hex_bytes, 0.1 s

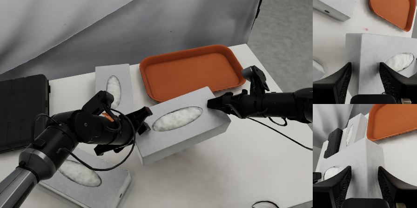R 166 561 402, -73 55 40, 67 69 28, 46. L -48 560 315, 43 81 40, 75 -57 35, 50. Camera 733, 0 81 59, 100 0 0

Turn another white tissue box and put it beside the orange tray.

7FF85B7D87E282381C8DD8008398577F57E2836838
